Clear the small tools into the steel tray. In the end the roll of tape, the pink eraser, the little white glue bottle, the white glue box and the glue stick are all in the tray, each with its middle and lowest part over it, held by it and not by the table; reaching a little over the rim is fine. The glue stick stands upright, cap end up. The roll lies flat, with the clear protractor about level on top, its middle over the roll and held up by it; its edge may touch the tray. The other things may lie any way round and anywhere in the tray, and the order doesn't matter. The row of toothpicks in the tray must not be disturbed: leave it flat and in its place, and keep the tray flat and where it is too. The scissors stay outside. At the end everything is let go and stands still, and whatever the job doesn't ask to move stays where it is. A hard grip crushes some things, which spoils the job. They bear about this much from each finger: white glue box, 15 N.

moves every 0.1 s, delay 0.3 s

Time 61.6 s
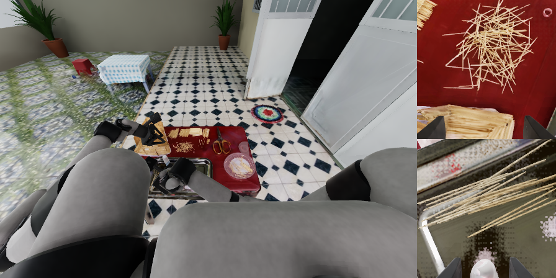C547 R447639313448582525543500590026e543605268 L442623362560574530544500410044e417580257

R533485515500510499540
R532497522499511499540
R531503524499512499528
R520501515500508499508
R519502515500508499500
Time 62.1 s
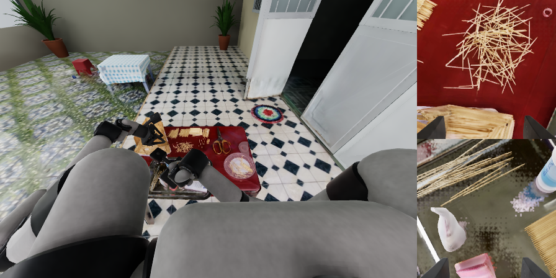C547 R457629316449581529550500587039e546606266 L442623362560574530544500410044e417580257

R525502521500511499500
R532503528500513498500
R520502517500508499500
R520501517500508499500
R525501521500511499500
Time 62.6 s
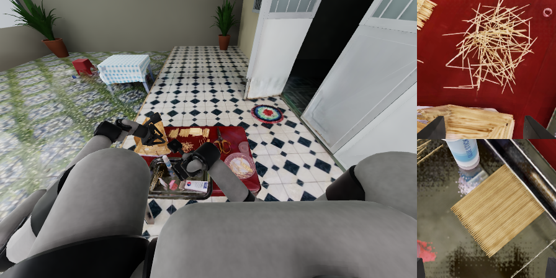C547 R469630326456582535564501577067e547608263 L442623362560574530544500410044e417580257

R532502527500514499500
R519499517501509500500
R520500515500508500500
R526501518500510499500
R533501524500513499500
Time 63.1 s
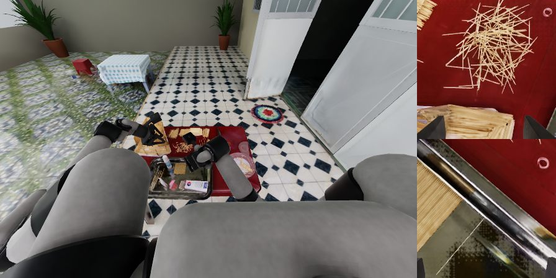C547 R482631337465584542577501563067e547608262 L442623362560574530544500410044e417580257

R520499515500509500500
R522499514500509500500
R528500516500511499500
R536501520499514499500
R521500511499508500500
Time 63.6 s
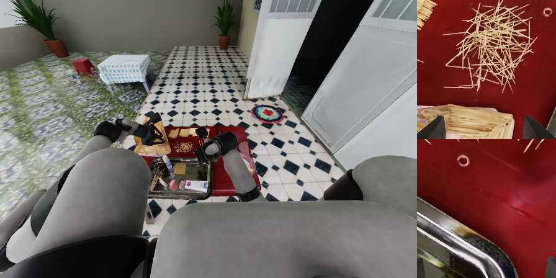C547 R493632346472584546586501550067e545609262 L442623362560574530544500410044e417580257

R522500510500508500500
R528501511500510500500
R538501515500514499500
R524500509500509499500
R524500506500508500500
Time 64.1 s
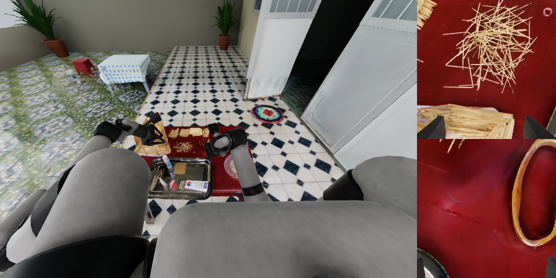C547 R504632352480585549593501537067e545609263 L442623362560574530544500410044e417580257

R530500506499510500500
R540501508499513499500
R523500505499508500500
R524500504500508500500
R531501504499510500500
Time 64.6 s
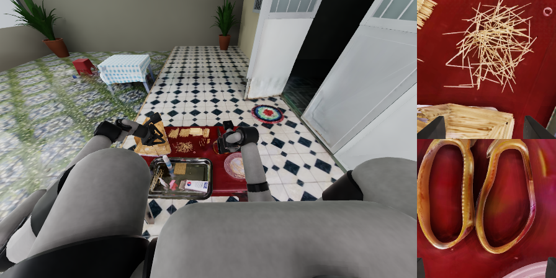C547 R521633357490585551598500518067e544609263 L442623362560574530544500410044e417580257

R538501505499512500500
R524500503499508500500
R519502504499507500500
R519505506499507500500
R519507506499506499500
